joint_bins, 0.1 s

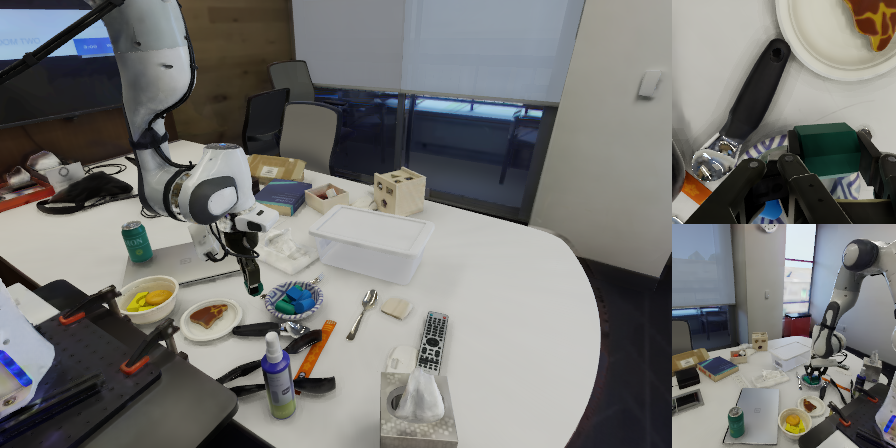R joints -11 35 0 -141 -15 178 33, 445 -68 106, 2 -1 -100, 50 86 0, 44. Camera -45 -646 659, 73 49 -48, 54 -84 -3

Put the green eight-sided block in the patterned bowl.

129 129 128 132 134 124 137 85
